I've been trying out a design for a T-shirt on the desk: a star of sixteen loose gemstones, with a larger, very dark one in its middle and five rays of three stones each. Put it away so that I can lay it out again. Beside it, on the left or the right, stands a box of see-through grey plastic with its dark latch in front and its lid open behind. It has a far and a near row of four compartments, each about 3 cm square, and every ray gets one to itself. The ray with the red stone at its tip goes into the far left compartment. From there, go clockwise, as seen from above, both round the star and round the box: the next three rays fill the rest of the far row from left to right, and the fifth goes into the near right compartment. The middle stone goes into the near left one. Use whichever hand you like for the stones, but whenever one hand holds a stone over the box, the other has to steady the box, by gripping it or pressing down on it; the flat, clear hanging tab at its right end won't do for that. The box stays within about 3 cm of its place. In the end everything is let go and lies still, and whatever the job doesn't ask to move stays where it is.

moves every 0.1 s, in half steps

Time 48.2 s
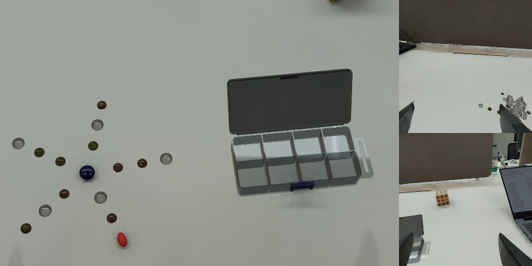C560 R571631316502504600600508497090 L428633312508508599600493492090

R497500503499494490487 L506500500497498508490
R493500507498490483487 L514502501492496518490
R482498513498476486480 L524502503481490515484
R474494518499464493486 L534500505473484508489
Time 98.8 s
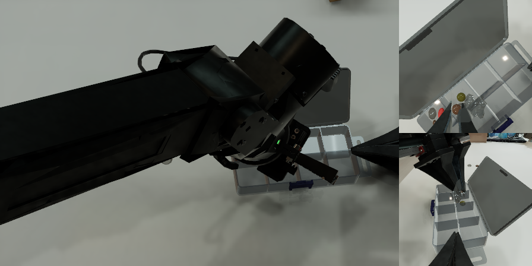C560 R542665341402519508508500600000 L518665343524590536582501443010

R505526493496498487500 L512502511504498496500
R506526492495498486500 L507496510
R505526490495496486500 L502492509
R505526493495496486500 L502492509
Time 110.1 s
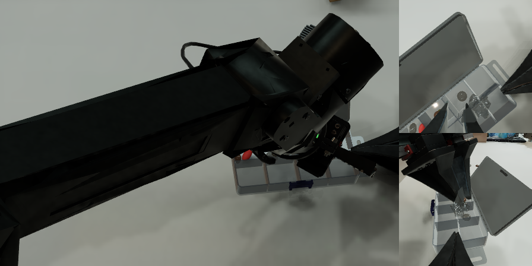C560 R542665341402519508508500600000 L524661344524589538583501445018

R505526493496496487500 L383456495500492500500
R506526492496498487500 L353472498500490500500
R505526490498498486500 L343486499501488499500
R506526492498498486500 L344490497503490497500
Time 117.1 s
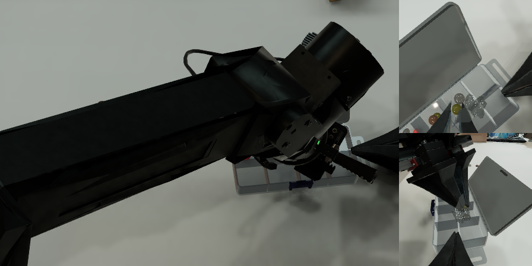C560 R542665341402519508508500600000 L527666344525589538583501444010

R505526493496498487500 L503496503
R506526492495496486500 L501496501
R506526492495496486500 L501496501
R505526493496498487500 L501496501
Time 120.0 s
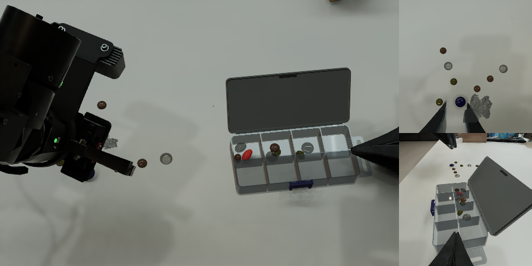C560 R542665341402520508508500600000 L466656339520589542590501456021

R505526493495498486500 L433532491499500499500
R506526492496498487500 L462536494
R506526492496498487500 L482534498
R505526493496498487500 L496522498
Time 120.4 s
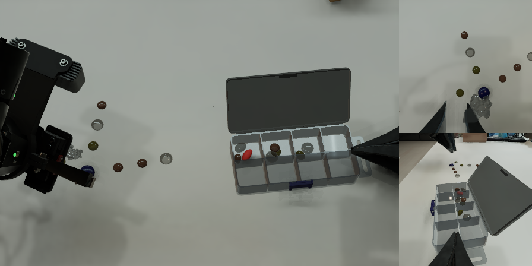C560 R542665341402520508508500600000 L458661339520588542590501456021

R505526493496498487500 L500516497
R506526492496498487500 L502510496
R506526492496496487500 L502510496
R506526492496496487500 L500510494
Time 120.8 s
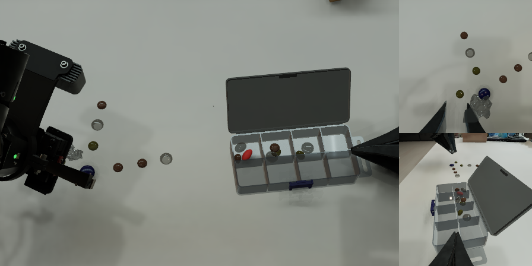C560 R542665341402519508508501600000 L459662339520588543590501456021

R505526490496498487500 L500510494
R506526492498498486500 L499508496
R505526493498498486500 L500504497
R505526493495498486500
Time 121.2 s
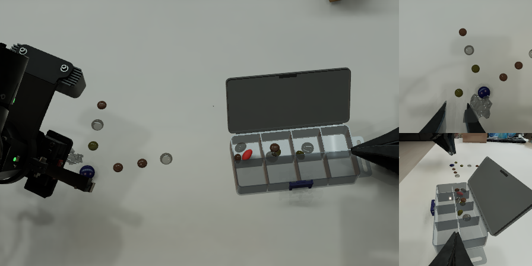C560 R542665341402519508508500600000 L459663338521589542589500455021

R506526492495498486500
R506526492495496486500
R505526493495496486500
R505526493496498487500
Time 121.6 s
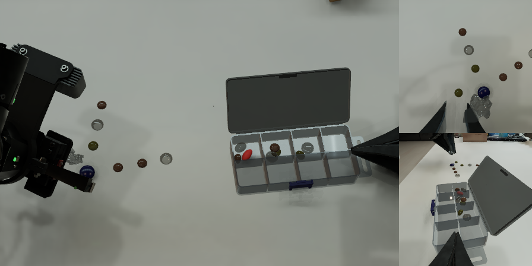C560 R542665341402520508508501600000 L459663338521589541589500455021

R506526492496498487500
R505526493498498486500
R506526492498498486500
R506526492496498487500
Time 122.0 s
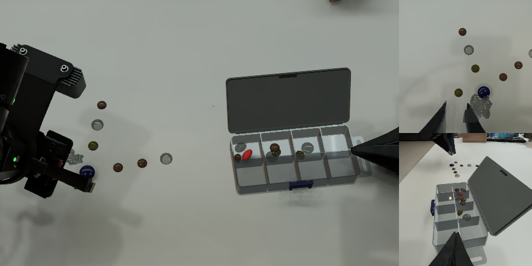C560 R542665341402519508508500600000 L459663338521589541589500455021

R505526493496496487500
R505526493496496487500
R505526493496498487500
R506526492498498486500
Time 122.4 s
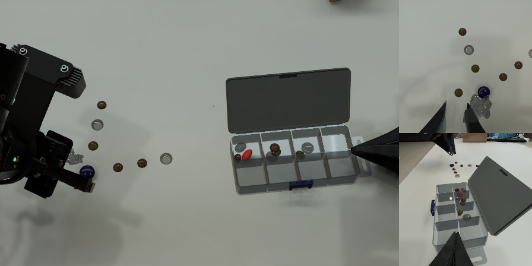C560 R542665341402519508508500600000 L459663338521589541589500455021

R506526492498498486500 L503512506
R506526492495498486500 L507526510
R505526493495498486500 L507532510
R505526493495496486500 L504528510
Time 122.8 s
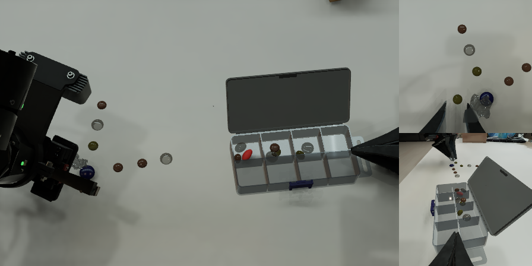C560 R542665341402519508508500600000 L459668339520589541589500455021

R506526492497496484500 L502520509
R506526492498498486500 L503516506
R506526492496498487500 L503508503
R505526493496498487500 L500504500
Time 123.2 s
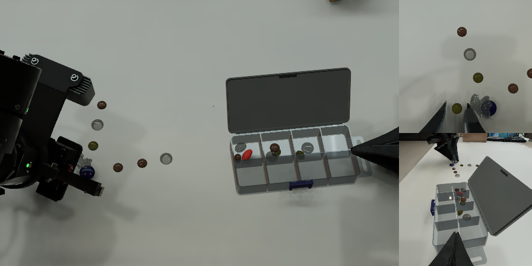C560 R542665341402520508508500600000 L460670340521588542589500455021

R505526493496498487500 L497506497499498501486
R505526493496498487500 L499506496499500501486
R506526492496498487500 L499506496499500501494
R506526492496498487500 L499504493
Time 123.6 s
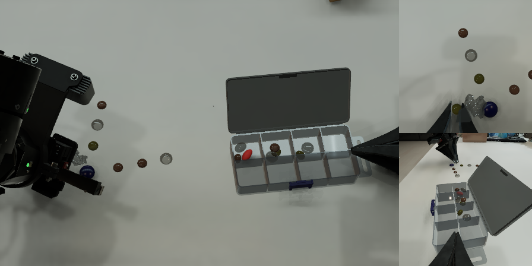C560 R542665341402519508508500600000 L460670341521588543589501455010

R505526493496496487500 L497504494
R505526493496496487500 L499504496
R506526492496498487500 L500490494
R506526492498498486500 L503476495
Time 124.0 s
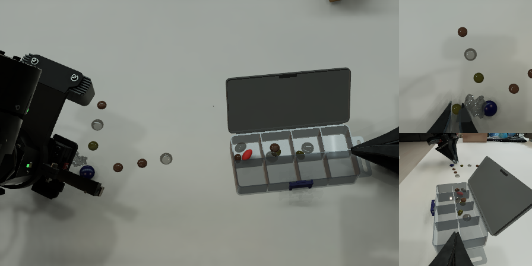C560 R542665341402519508508500600000 L460670340520589541589501455010

R505526493498498486500 L524446497
R505526493495498486500 L546416510501502499500
R506526492495498486500 L595420519506504497500
R506526492495496486500 L629442515503504500500
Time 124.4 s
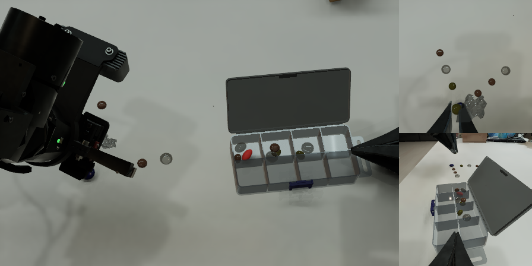C560 R542665341402519508508500600000 L469659340521589540588500452010

R506526492497496484500 L652470514501506499500
R506526492496498487500 L652482517501504499500
R505526493496498487500 L650490521503504500500
R506526492496498487500 L655492520504504499500
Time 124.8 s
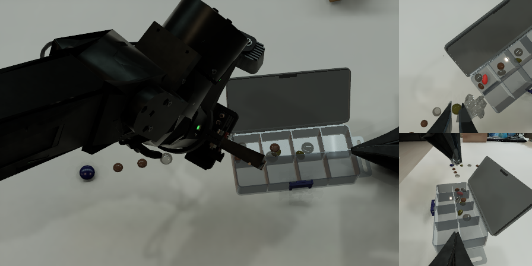C560 R542665341402519508508500600000 L503657342524590537584500446010

R506526492498498486500 L635500516504502499500
R506526492498498486500 L617506516504502499500
R505526493495498486500 L583516517
R505526493495498486500 L560522516504500499500
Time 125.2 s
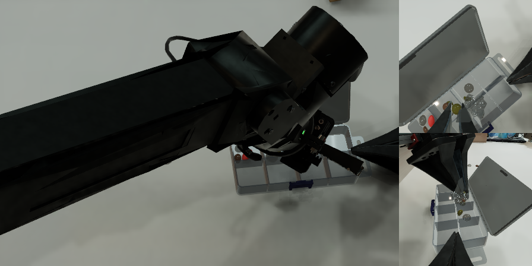C560 R542665341402519508508500600000 L523662343525590536582500443010

R506526492495496486500 L533520513
R506526492496496487500 L516512512
R506526492496498487500 L506500513
R505526493496498487500 L502496511
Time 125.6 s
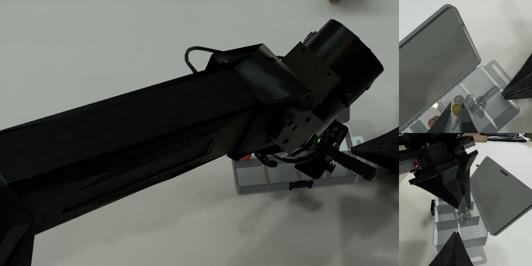C560 R542665341402519508508500600000 L527666344525589537582501442010

R505526493496498487500 L501494507
R506526492496498487500 L500494508
R506526492496498487500 L500492508
R505526493496498487500 L501492507
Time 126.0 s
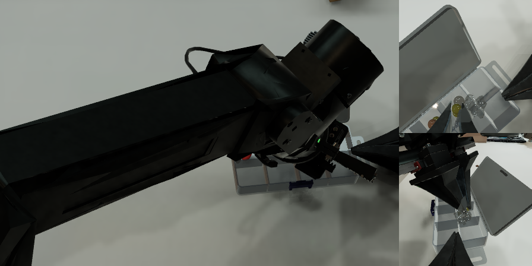C560 R542665341402519508508500600000 L528666344525589537582501443010

R505526493495498486500 L501494507
R506526492495498486500 L500494506
R506526492497496484500 L500494506
R506526492498496486500 L500494506
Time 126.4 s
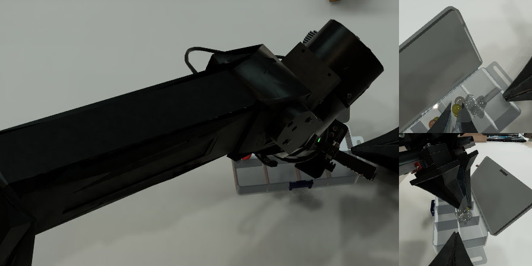C560 R542665341402519508508501600000 L527666344525589538582501443010

R505526493498498486500 L501496504
R505526493496498487500 L503496503
R506526492496498487500 L501496501
R506526492496498487500
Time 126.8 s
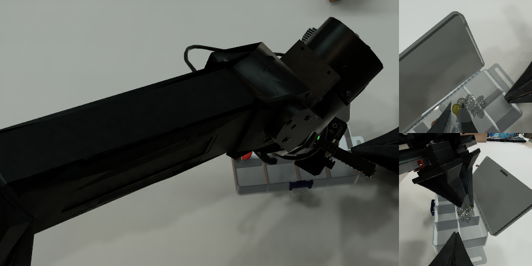C560 R542665341402520508508500600000 L527666345525589538583501444010

R505526493496498487500
R505526493496498487500 L501498499499500499505
R505526493495498486500 L501498499499500499505
R505526493495496486500 L499486499
R506526492496496487500 L495474497
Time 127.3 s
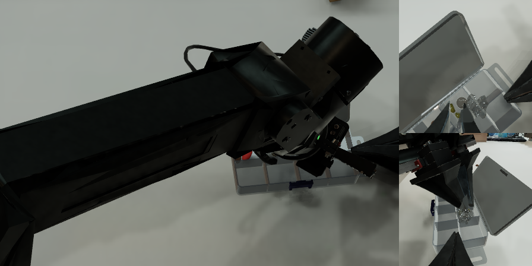C560 R542665341402520508508501600000 L527665345525589538583501444014

R506526492496498487500 L461458492
R505526493496498487500 L431444489500496500500
R506526492496498487500 L388456498501494499507
R506526492496498487500 L357476505501492499507
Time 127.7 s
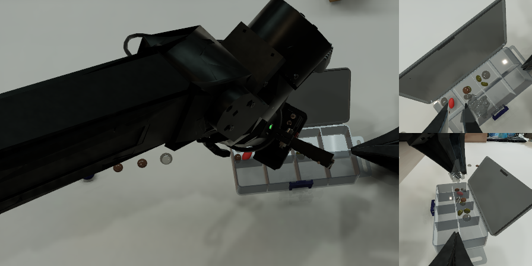C560 R542665341402519508508500600000 L511657343524589538585500447018

R505526493498498486500 L343490520500492500500
R505526493498498486500 L350492533501492499500
R506526492495496486500 L369498543
R506526492495496486500 L381506545501498499500
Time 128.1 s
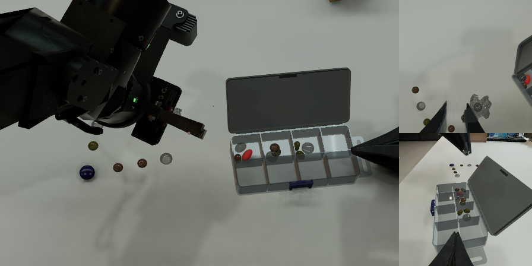C560 R542665341402520508508501600000 L482657350521589540588500453020

R506526492496498487500 L412516539
R506526492496498487500 L430522533501500499500
R505526493496498487500 L462526521
R505526493498498486500 L479530513
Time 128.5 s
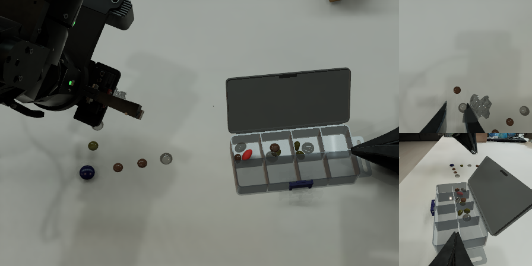C560 R542665341402519508508500600000 L469660356520589541589500455020

R506526492496498487500 L496524504
R506526492495496486500 L500512500
R505526493495496486500 L503504500
R506526492496498487500 L503504497
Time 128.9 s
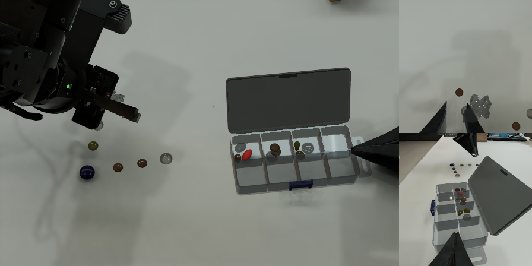C560 R542665341402520508508501600000 L469662357521589541589500454020

R506526492496498487500 L503504497
R505526493498498486500 L503504497
R505526493498498486500 L501504499
R506526492496498487500
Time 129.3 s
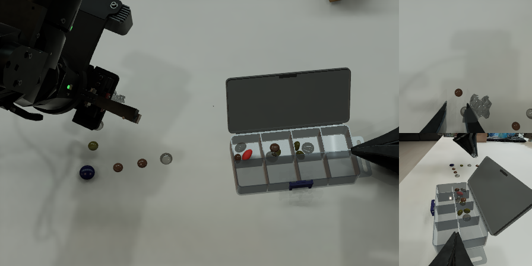C560 R542665341402519508508500600000 L469663356521589541589500454020

R506526492496496487500
R505526493496496487500
R505526493496498487500
R506526492498498486500
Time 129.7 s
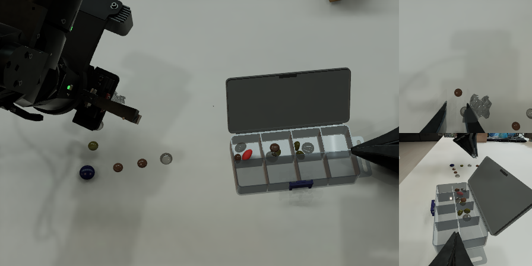C560 R542665341402519508508500600000 L469663356521589541589500454020

R506526492498498486500
R505526493495498486500
R505526493495498486500
R506526492495496486500
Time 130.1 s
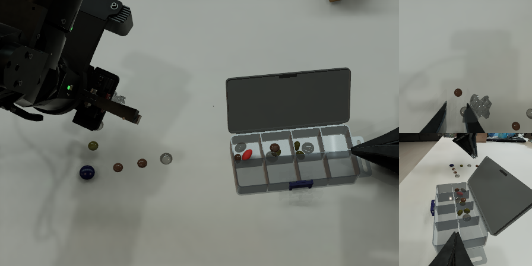C560 R542665341402519508508501600000 L469663356521589541589500454020

R506526492498496486500 L503514506
R505526493498498486500 L507526510
R505526493496498487500 L505532512
R506526492496498487500 L504528510
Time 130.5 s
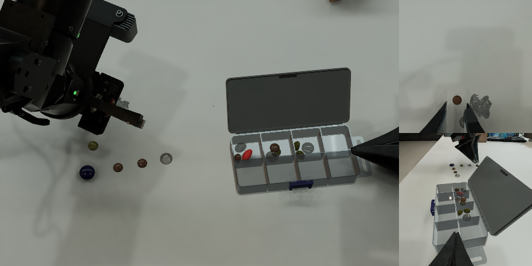C560 R542665341402520508508500600000 L469668358521589540589500454020

R506526492496498487500 L503520506
R505526493496498487500 L500516503
R505526493496498487500 L500508503
R505526493496498487500 L500504500
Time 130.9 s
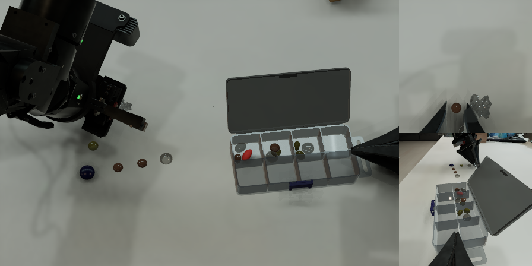C560 R542665341402519508508500600000 L470670359522588541589500453020

R506526492496496487500 L499504499499500501487
R506526492496496487500 L497506497499500501487
R506526492496498487500 L499506496499500501494
R505526493498498486500 L499506496
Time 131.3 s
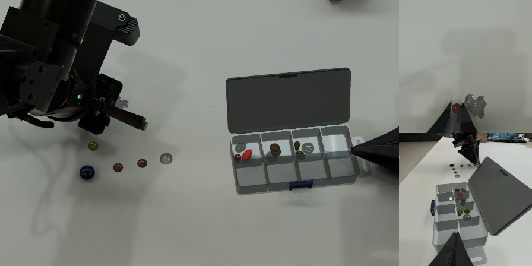C560 R542665341402519508508500600000 L470670359522588542589500454010

R505526493497498484500 L499504496
R506526492495498486500 L499504496
R506526492495496486500 L500490494
R505526493495496486500 L502476493
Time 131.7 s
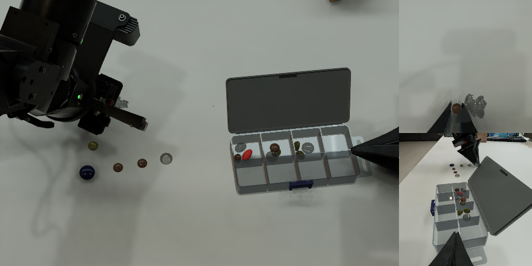C560 R542665341402520508508501600000 L470670358521589541588500453010

R506526492496498487500 L522450483500502500500
R506526492498498486500 L544420480507504496500
R505526493498498486500 L592416471516510491500
R505526493498498486500 L624434458522514488500
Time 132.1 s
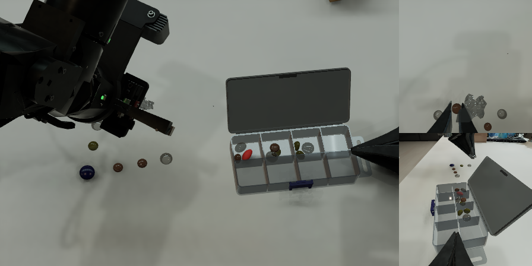C560 R542665341402519508508500600000 L481660352525587542585500448010

R506526492495498486500 L648460455522516486500
R505526493495496486500 L653470467523514484500
R505526493495496486500 L654480486525514483500
R506526492496498487500 L657484496525514480500
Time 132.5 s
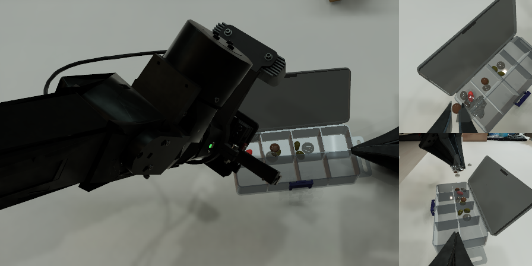C560 R542665341402520508508501600000 L510659343538580547577501437010

R506526492498498489500 L644488508525512480500
R505526493498498486500 L628490517521510481500
R505526493498498486500 L594502521516508485500
R506526492496498487500 L568510522513506488500
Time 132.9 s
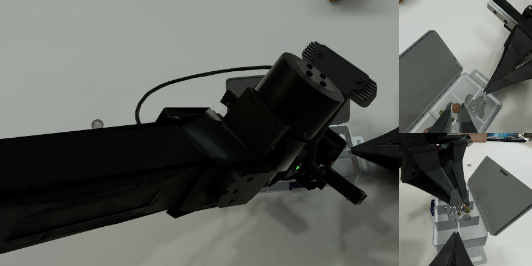C560 R542665341402520508508500600000 L531663343548572550572500431010

R506526492496496487500 L540510518510502491500
R505526493496496487500 L526504514509500492500
R505526493496498487500 L511498509506500495500
R506526492498498486500 L504494507
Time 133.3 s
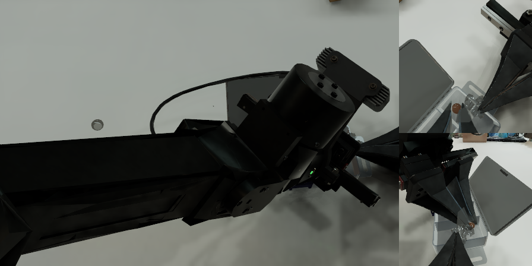C560 R542665341402519508508500600000 L535666345550569552572500430010

R506526492498498486500 L504494504
R505526493496498487500 L501494504
R505526493495498486500 L501492504
R506526492495498486500 L501494504
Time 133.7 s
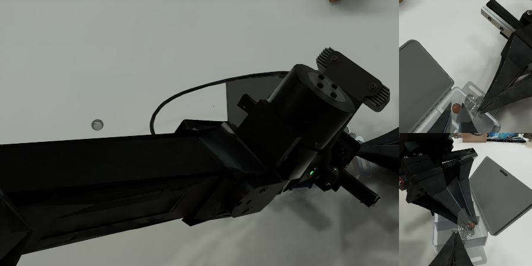C560 R542665341402519508508500600000 L535666345551569552571501430010

R506526492495496486500 L503494503
R506526492496496487500 L503494503
R506526492496498487500 L503494503
R505526493496498487500 L501494501
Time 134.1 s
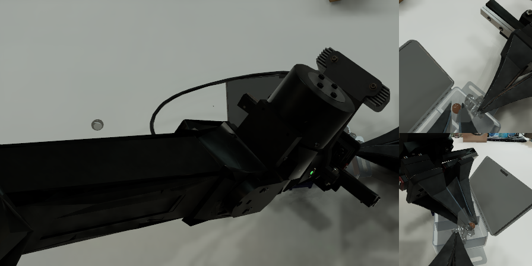C560 R542665341402519508508500600000 L535666345551569552571501430010

R505526493496498487500 L501494501
R506526492496498487500 L501496501
R506526492498498486500 L501496501
R505526493498498486500 L501496501
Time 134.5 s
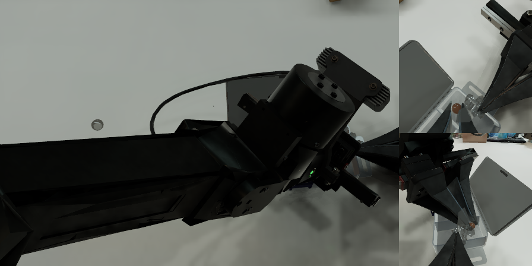C560 R542665341402519508508500600000 L535666345551569552571501430010

R505526493495498486500 L501496501
R506526492495496486500
R506526492495496486500
R505526493496498487500
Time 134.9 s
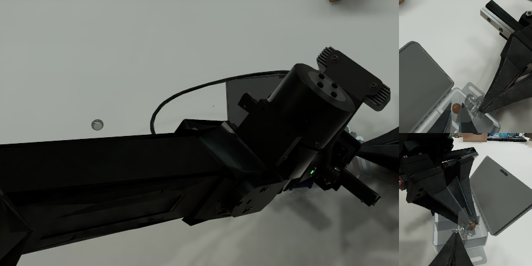C560 R542665341402520508508500600000 L535665345551568552571501430010

R505526493496498487500
R505526493496498487500
R506526492496498487500
R506526492496498487500
R505526493496498487500 L500500500500500500505
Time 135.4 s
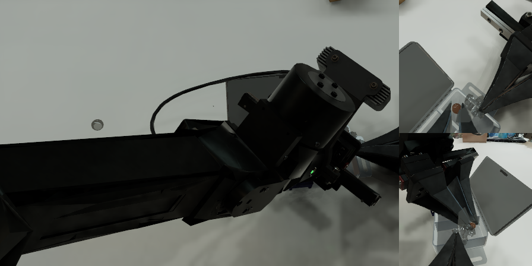C560 R542665341402519508508500600000 L535665345551568552571501430010

R505526493495498486500 L500498500500500500505
R505526493497496484500 L496488501
R506526492498496486500 L492478500
R506526492498496486500 L462464497496496504500
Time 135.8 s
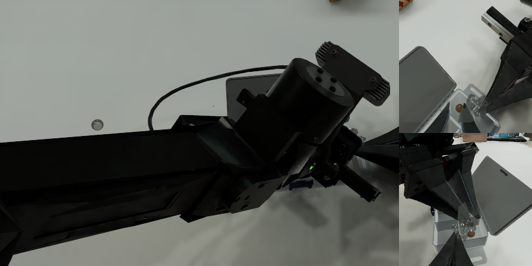C560 R542665341402520508508501600000 L535664345551568553572501430014

R505526493496498487500 L437458492493492507500
R505526493496498487500 L394472490487488512510
R506526492496498487500 L365490490482484516510
R506526492496498487500 L349504493478482517506
